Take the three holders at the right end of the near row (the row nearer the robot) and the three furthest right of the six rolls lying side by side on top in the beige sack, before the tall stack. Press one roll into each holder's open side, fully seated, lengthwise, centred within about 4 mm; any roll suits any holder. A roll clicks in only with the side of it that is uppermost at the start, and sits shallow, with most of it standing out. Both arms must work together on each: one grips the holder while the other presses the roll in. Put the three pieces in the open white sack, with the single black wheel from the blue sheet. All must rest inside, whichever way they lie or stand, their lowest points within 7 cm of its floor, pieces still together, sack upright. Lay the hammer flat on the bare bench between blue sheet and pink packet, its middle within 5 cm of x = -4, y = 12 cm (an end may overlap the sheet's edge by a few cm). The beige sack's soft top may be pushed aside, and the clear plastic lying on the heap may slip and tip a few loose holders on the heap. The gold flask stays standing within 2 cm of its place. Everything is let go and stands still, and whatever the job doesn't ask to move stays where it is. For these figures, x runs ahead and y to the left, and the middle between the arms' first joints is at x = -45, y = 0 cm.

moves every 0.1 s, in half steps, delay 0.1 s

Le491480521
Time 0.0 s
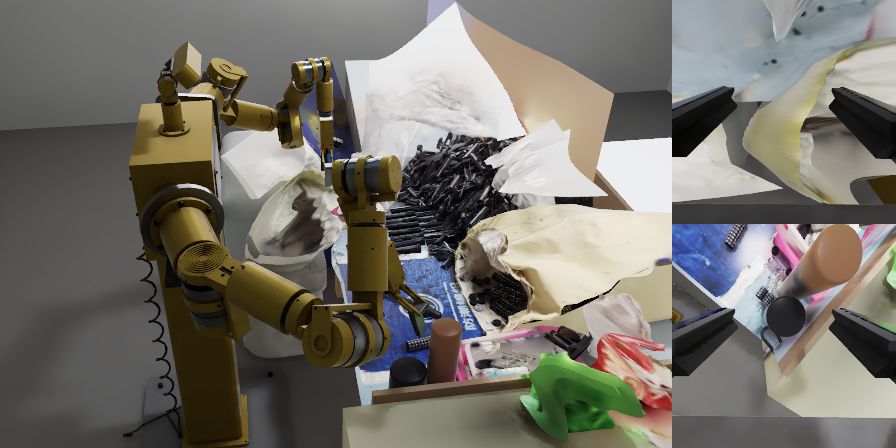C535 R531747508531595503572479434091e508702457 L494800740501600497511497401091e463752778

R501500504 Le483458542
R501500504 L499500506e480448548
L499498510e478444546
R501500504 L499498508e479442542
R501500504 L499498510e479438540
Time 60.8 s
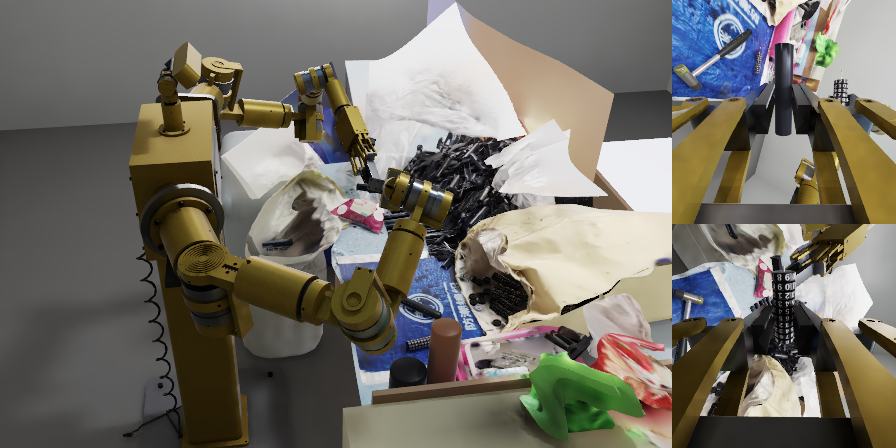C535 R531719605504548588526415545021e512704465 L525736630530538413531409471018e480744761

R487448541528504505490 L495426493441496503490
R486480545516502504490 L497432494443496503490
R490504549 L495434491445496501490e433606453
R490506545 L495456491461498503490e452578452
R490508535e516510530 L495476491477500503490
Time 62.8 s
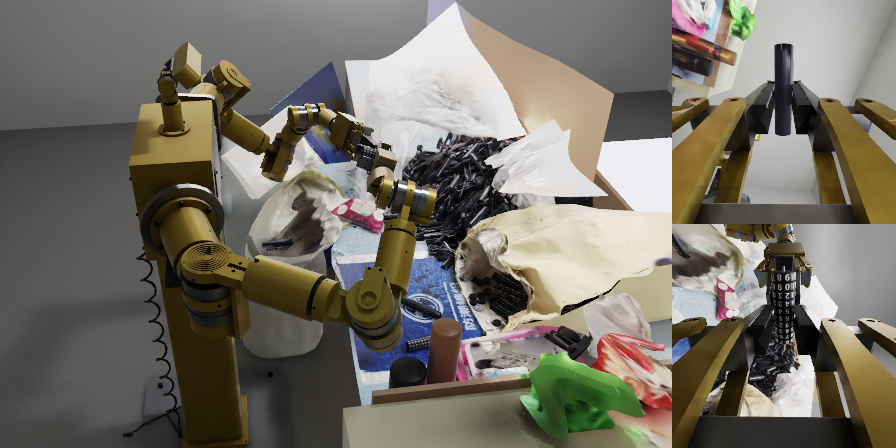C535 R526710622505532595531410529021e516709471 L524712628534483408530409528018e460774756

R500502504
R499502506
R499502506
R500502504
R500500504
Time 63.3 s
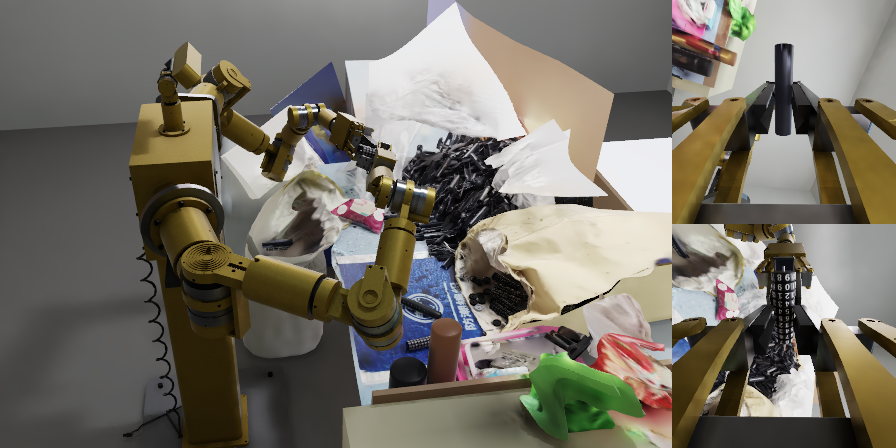C535 R526711623505532595531410529021e516709472 L524712628534483408530409528018e460774756

R499500506
R499502506
R497502506
R497502506
R498502504
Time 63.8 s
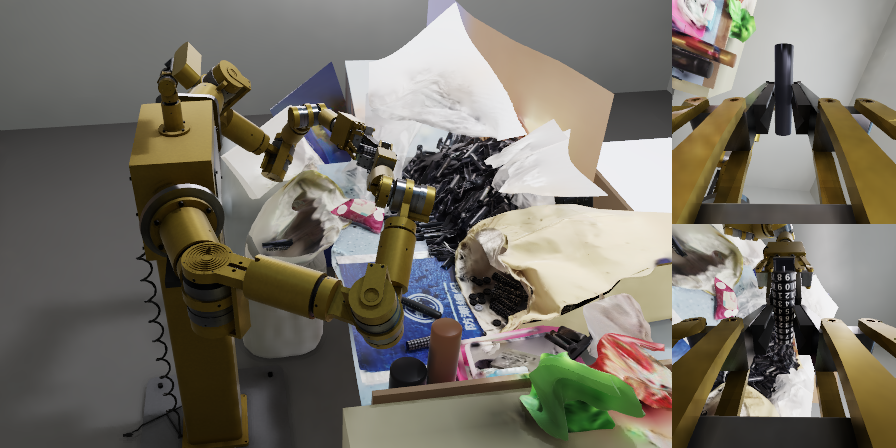C535 R527711624506532595531409529021e516709473 L525712628535483408530409528018e460774756

R500500500
hold
hold
hold
R498500502500500500515
R498500502500500500515
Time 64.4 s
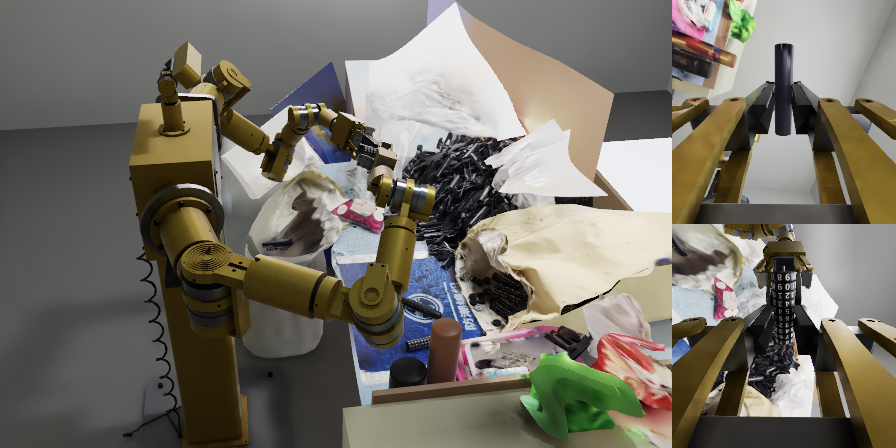C535 R527711624506532594531409529021e517709473 L525712628535483408530409528018e460774756

R498500502500500500513
hold
hold
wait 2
R500496486
R501492472
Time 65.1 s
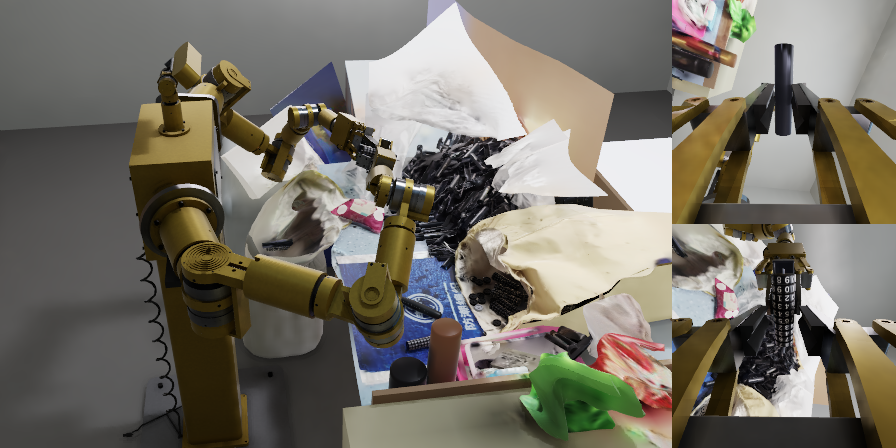C535 R525711624505532595531410529033e516708472 L525712628535483408530409528018e460774756

R505484440 L495510509
R505476414 L490518519
R523488414500512514500 L480542544508502503490
R536504424497522526500 L470560563516506504490
R549526444493536541500 L461572584535514506490
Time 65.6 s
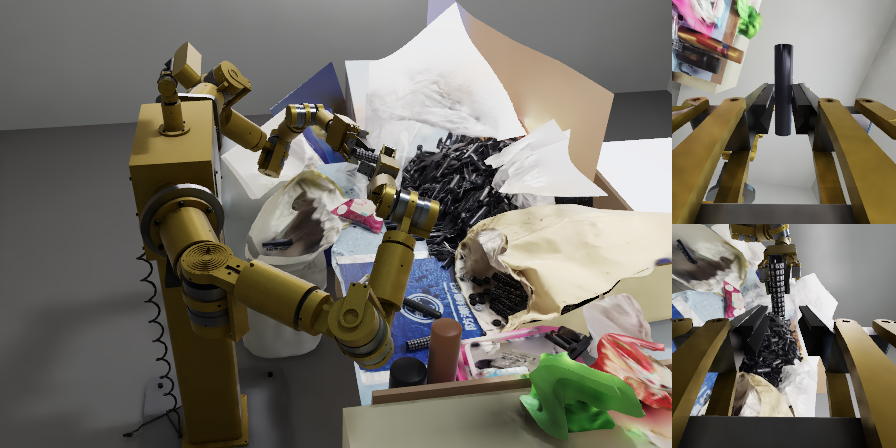C535 R527708608507533594539412528033e510708460 L519718633532486406532408524018e457771764

R561540463491548553500 L452578595553522511490
R562550469489550555500 L453566603557524509490e524400567
R564552472489552557500 L457558605558524505490e536408537
R565558476492550549500 L456560597556524505490
R569566476493550541500 L454558591556524507490
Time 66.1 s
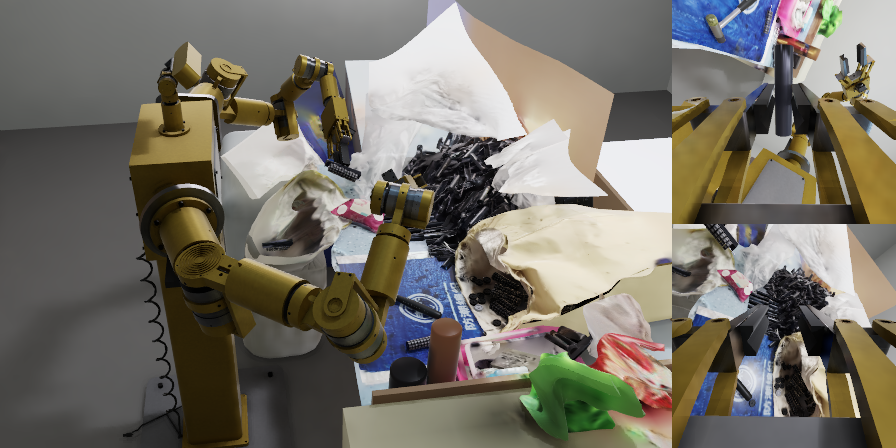C535 R544722597526550582586449504033e507700458 L504740657508535407540413471018e460749783

R569574476494550532500 L451564583558526507490
R567576478495548522500 L448566574556526507490
R567584480497544512500 L448568564554526507490
R569590480496544503500e524510537 L446576560556528507490
R567598478496544500500 L441582555557528509490
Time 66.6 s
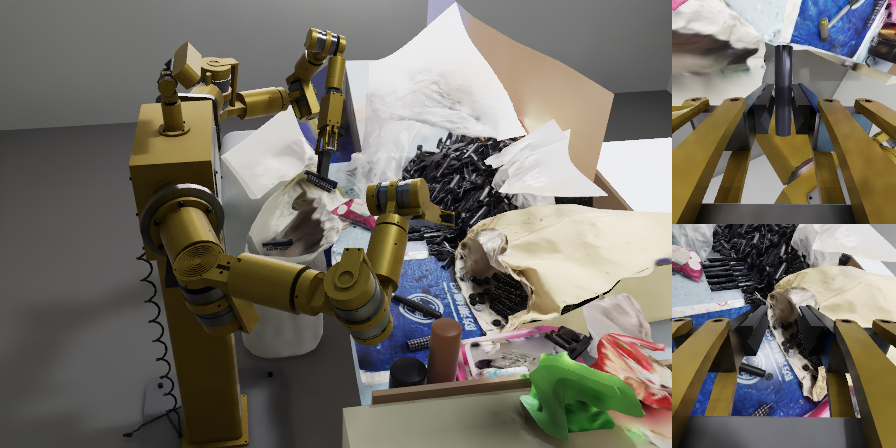C535 R565742589549561562587470461033e511697465 L489761679484578439533447422018e474730777

R562600484497542496500 L441580551557528509490
R558596485501542494500 L442584547553526509490
R554590491505540491500 L442590543549524508490
R558592489513544490500 L445604536533518506490
R562598490520550486500 L446614528522514505490
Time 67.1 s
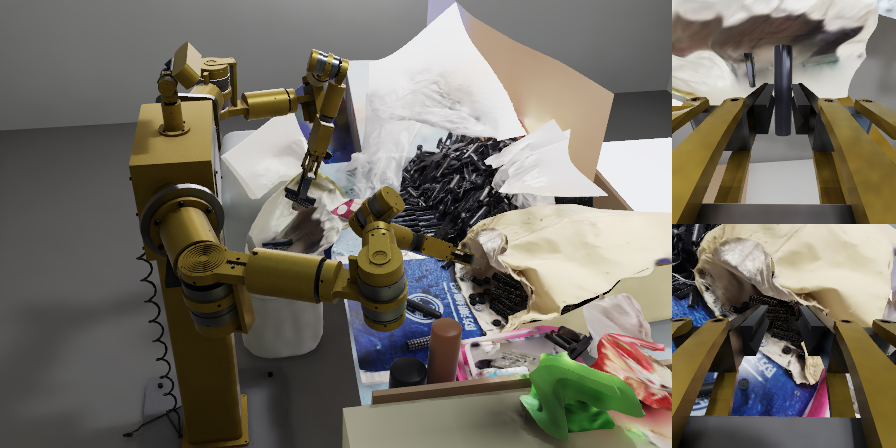C535 R587766582578553534555469422033e518710483 L473787693468594490514495401018e485727761

R558596491532554482500 L449620524511506505490
R551592496541552477500 L454622516
R546586500538542483500 L464606516
R542578503532532486500 L470590512
R554570505520514486500 L479580509
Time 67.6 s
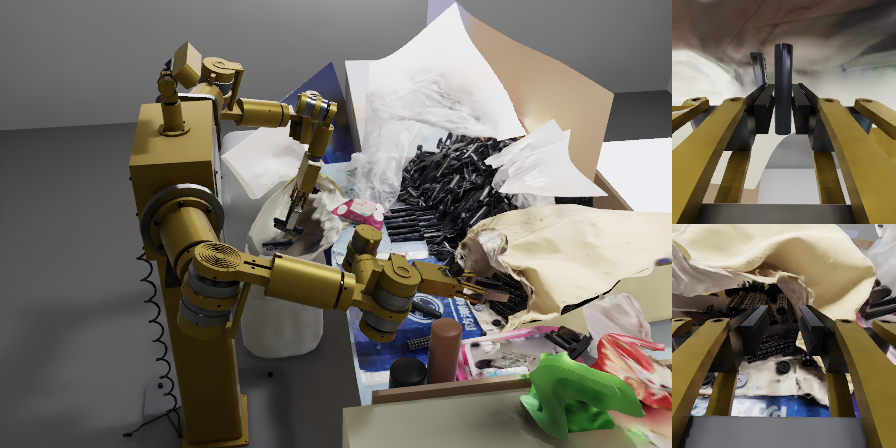C535 R605784578596527507509495401033e519736504 L464815697467594496512500401017e479743762

R563564510511498489500 L485576506e467556504
R550544502505496493500 L489558505e474548501
R535528496499496496500 L488542502
R516512500 L494522501
R504504497 L496506501
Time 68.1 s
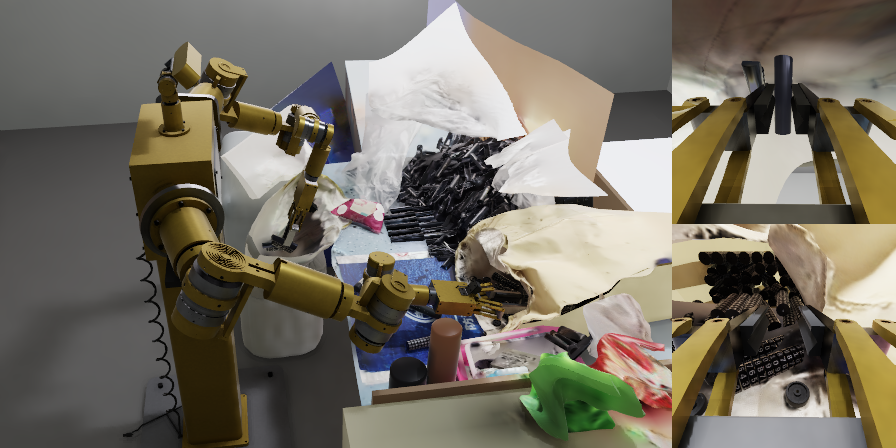C535 R616793581597521512512500401033e515746508 L462828698466594496512500401017e474752764

hold
hold
R514504502 L500500500500500500522
R528508503 L500500500500500500522
R550514506 L502486498500500500518
R567518512 L504472499
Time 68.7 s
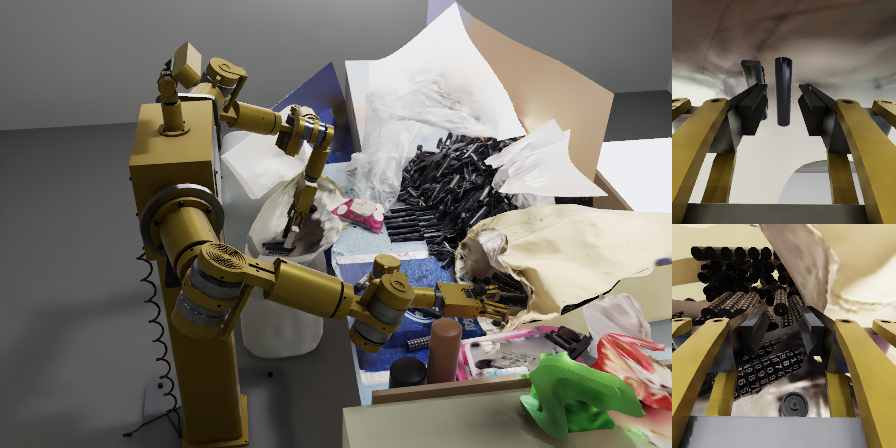C535 R622795581597520512512499401033e515746510 L462828698466594496512500401037e475751763

R557514509 L511442495
R545508510 L515414492e529470479
R535506506 L533396480e543456465
R530504506 L540386467
R514502502500500500468 L553388462499500496500
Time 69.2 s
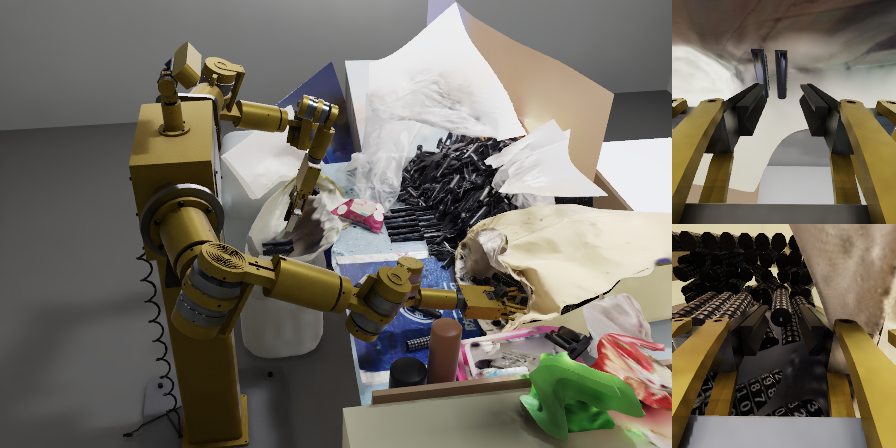C535 R634798583597520512512500401033e514747518 L466806695465594496512501401037e482742757

R502500500500500500468 L561390459499502494500
R500500500500500500479 L576406457500500486493
R500500500500500500483 L589420453500500480493
R500500500500500500483 L603444452503502472481
R500500500500500500483 L611460451504502464486
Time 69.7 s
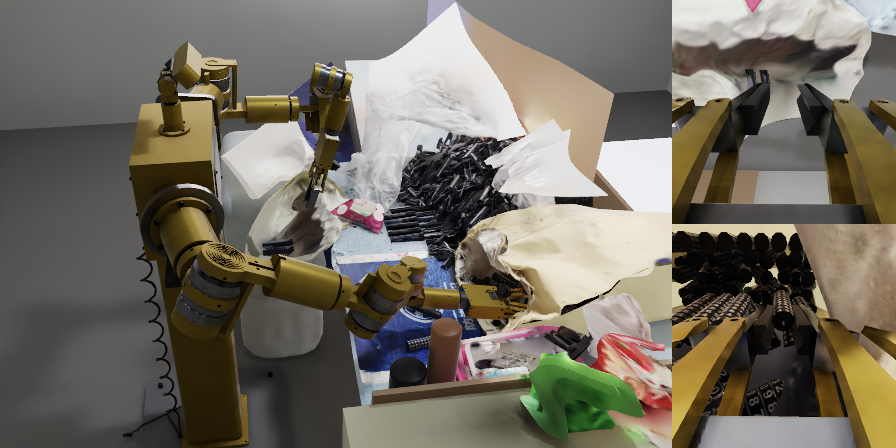C535 R635798583597520512512500401018e514747519 L484785686475597497512500401028e492725745

L611472451504500464484
L609480453504500466492
L609496453504502466488
L615508450504502466494
L596518455505500472500
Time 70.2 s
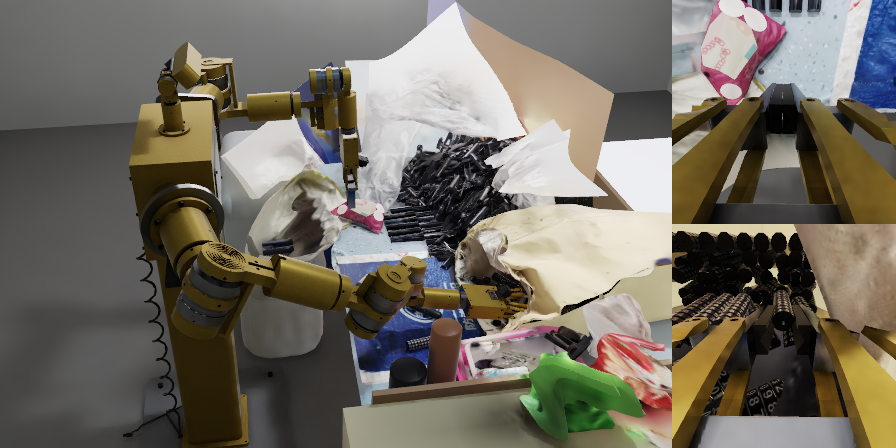C535 R635798583597520512512500401018e514747519 L518781672511599501512500401000e495715731

L586524460505500476500
L556520473502502486500
L532514484501500492500
L515506494
L502502498
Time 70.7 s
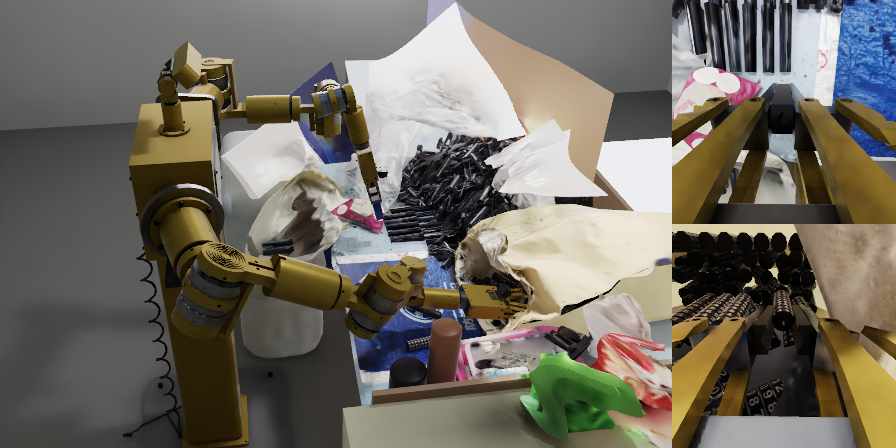C535 R635798583597520512512500401018e514747519 L532784666524597503512500401000e495716724

hold
hold
R490492499 L510504499
R480484498 L522510501
R454476500496498503490 L544522505
R437468490489498507490 L562530508
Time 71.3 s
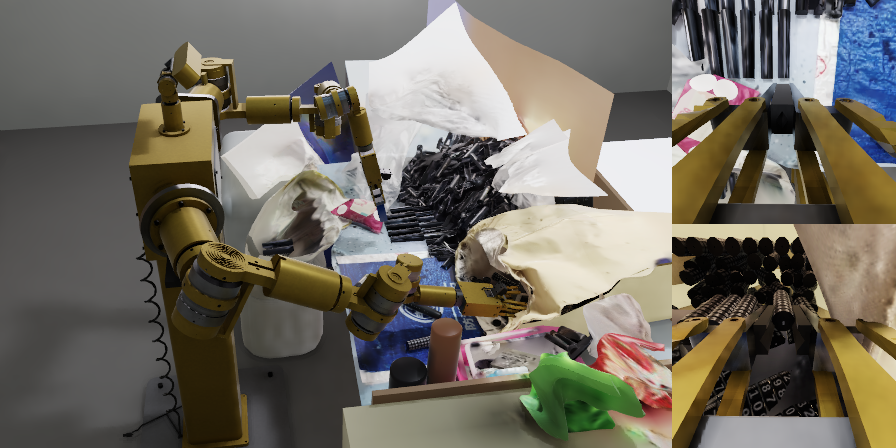C535 R631796584597522512512500401018e515745516 L536786666524597503512500401000e495716723

R420458494471490508490 L571538509
R411454485455484508490 L577542510
R415454487435476504490 L556542507
R419456488415470502490 L540544505
R420456492409466503490 L520532502
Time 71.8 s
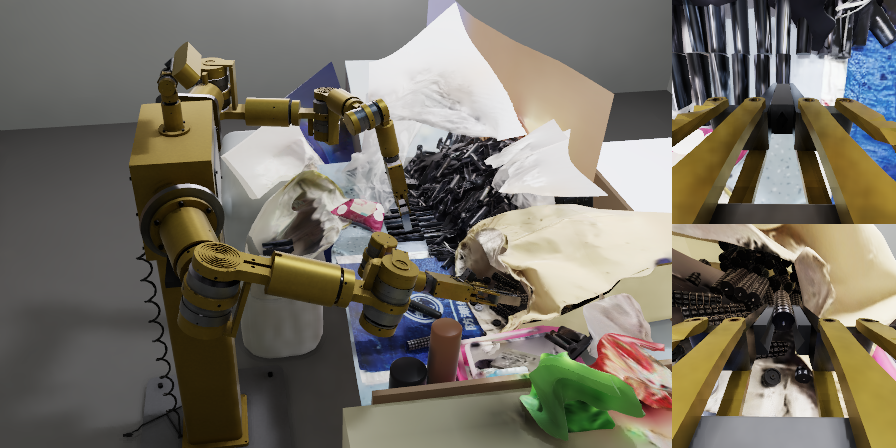C535 R608788580593534512527457414018e520731506 L553796668524597503512500401000e495719720

R416454496405464504490 L506522503
R416454496403462502490 L500516500
R415462500407460501490 L498514500
R414476497407456503490 L497508490
R418490498409456503490 L497504479
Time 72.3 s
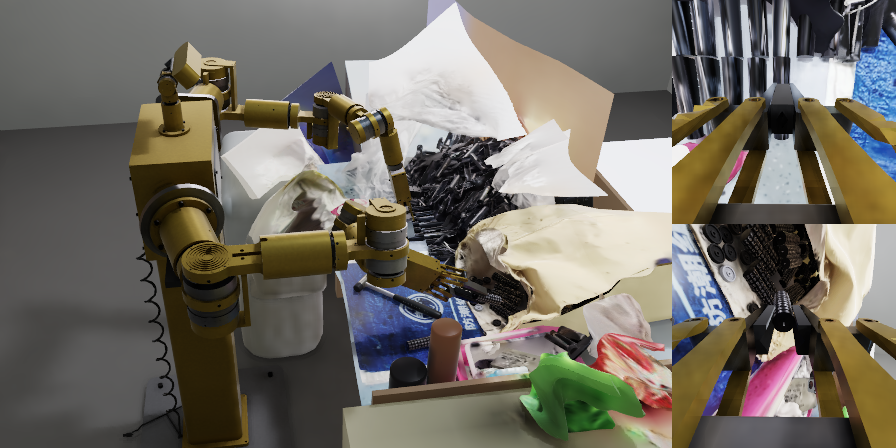C535 R585781575588548505548412495019e521708513 L555801668524597503512500401000e494721718

R420504496411452503490e483456552 L495502473
R418516498411448505490e481464552 L495500473
R418522492411450505490 L494492483
R418524494411448505490 L493484493
R426522497423454507490 L492476501500500500517
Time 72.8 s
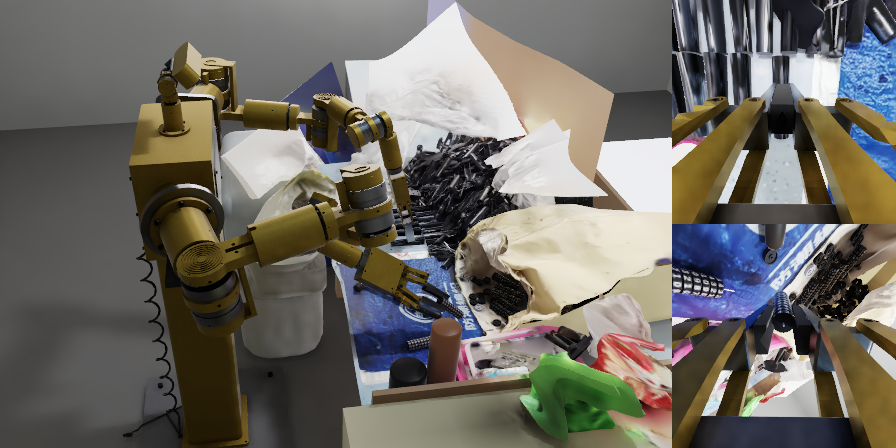C535 R562786572584555499532452581019e517696528 L554800663524597503512500401000e494720714

R436518496433460506490 L489470505500500498517
R448524498453472504490 L491474507500500498530
R455530503471482503490 L493480507500500500518
R461538503484490500490e496552532 L498490504500500500511
R463544504e501568524
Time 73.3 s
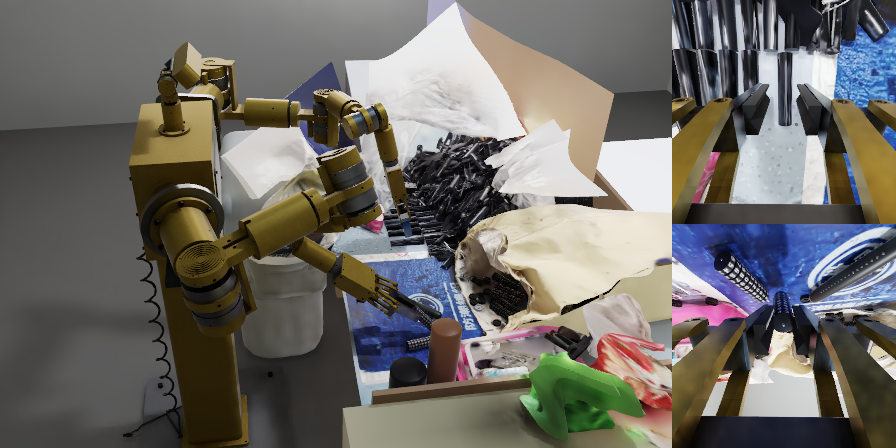C535 R548792570583556495507499600019e511697543 L552795664524597504512501401031e494718716

R466548502
R471538503
R480532502
R486528502e504548497
R490518501500500502514e510540487
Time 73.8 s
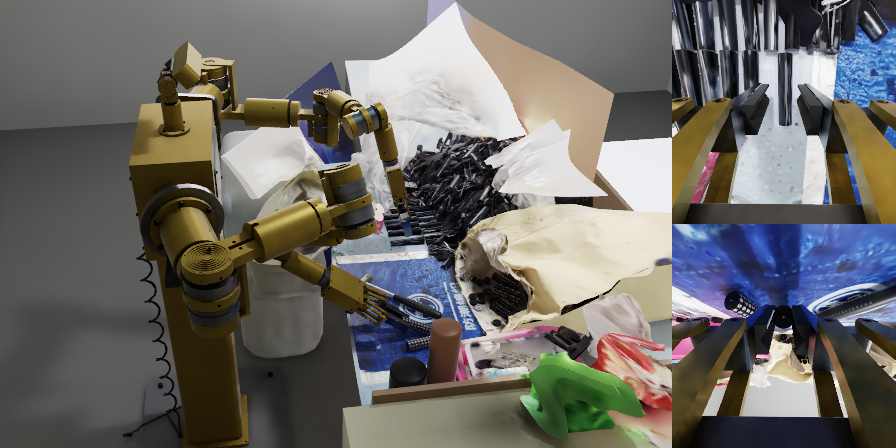C535 R542800571583555495506499600018e510707547 L552795664524597504512501401031e494718716

R493514495501502504506
R492494499501500510513
R490476501500500516509
R502466500504502531507
R512470499505502545500e542424370
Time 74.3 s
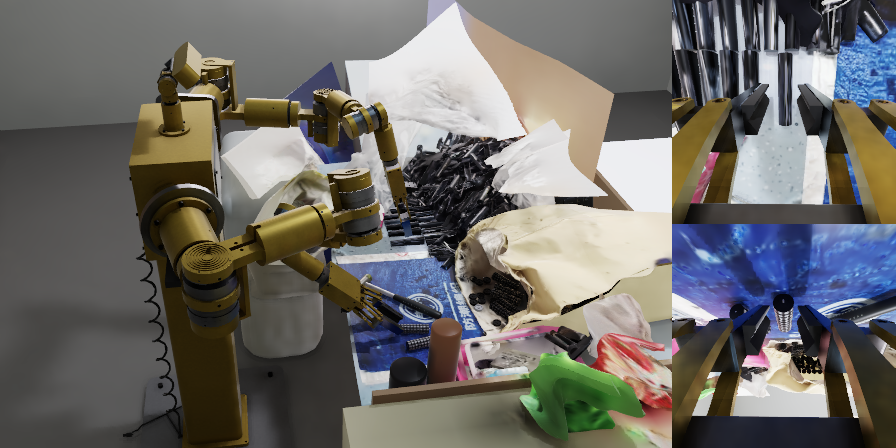C535 R538801571575565496505501600031e513707539 L552795664524597504512501401031e494718716

R533468494507504555500e541440336
R543476491506506563500
R546478490507512557500
R537484493508512551500
R525492495506506535500
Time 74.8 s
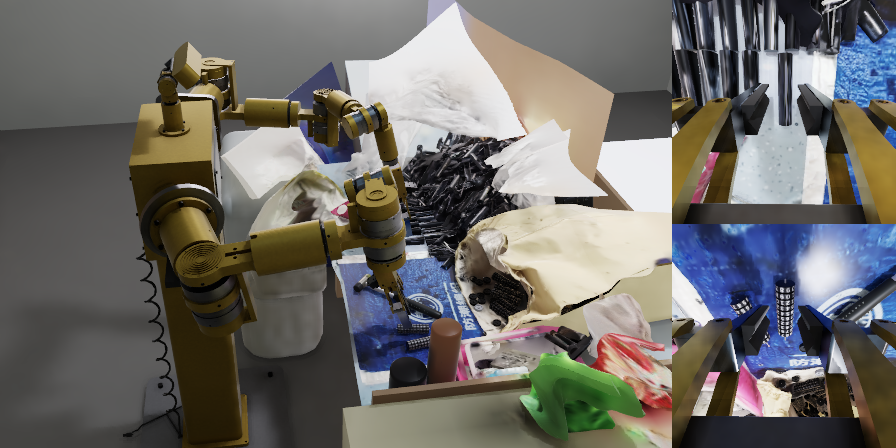C535 R543796571531595497504501600031e520696508 L552795664524597504512501401031e494718716

R514498498503504521500
R504500499501502510500
hold
hold
hold
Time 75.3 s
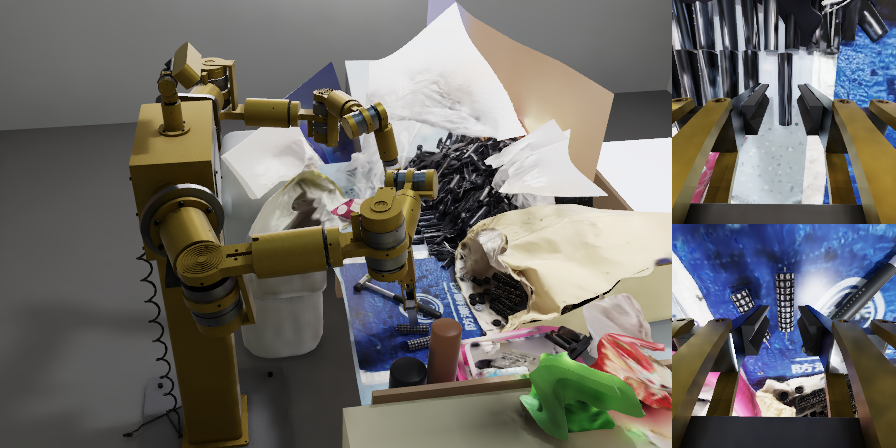C535 R547795570518598499507500600031e521699505 L552795664524597504512501401031e494718716

R502512502 L500510498
R502522502500498500500 L500522498
R500530502 L500534500
R502534502498498500500 L500538500500498500500
R500532500 L500534500
R498526500 L498528502
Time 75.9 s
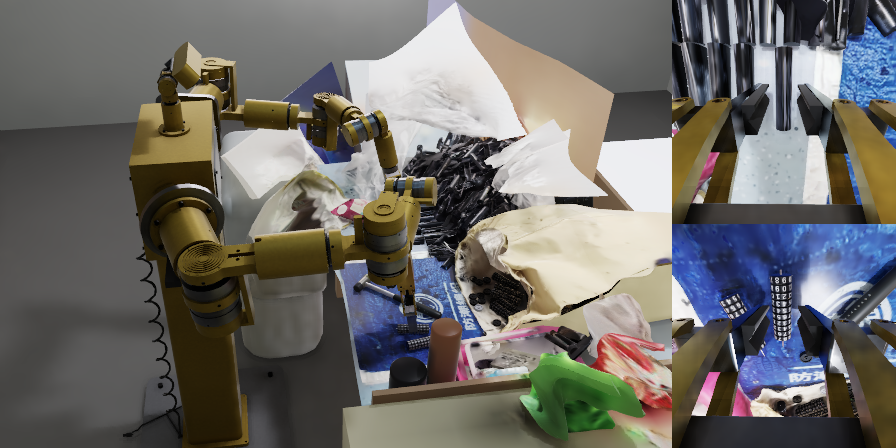C535 R547802571518598499506500600031e522702506 L552802663524597503513500401031e494721716

R500516498500500502469 L498516502500500502469
R500504498500500502469 L500506502500500502469
R500500500500500500481 L500500500500500500481
R500500500500500500481 L500500498500500500482
R500500500500500500481 L500500498500500500482
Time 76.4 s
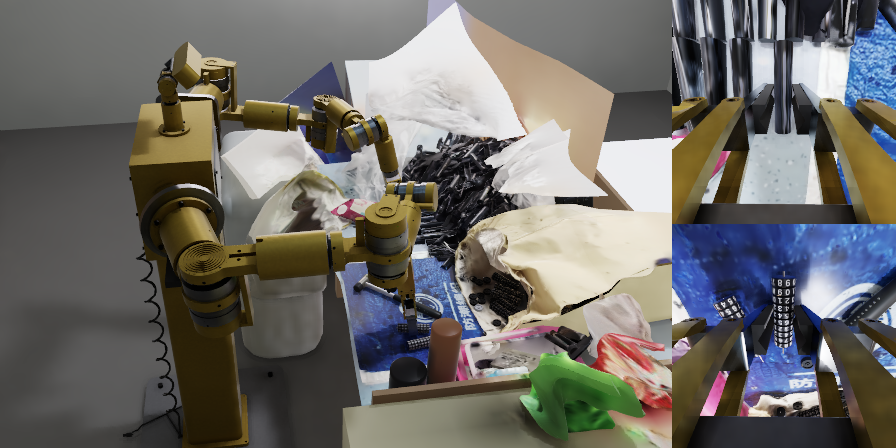C535 R547804571517598499506500600021e522703506 L552803664524597503513500401019e494722716

L498500500500500500482
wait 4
R500486500 L498488498
R500472500 L494476497
R498438504504500500490 L487448492498500500490
R497408508506500501490 L479422487496500500490
R493388523522502503490 L468406466476498499490
R485382540538504505490 L458402448458496501490
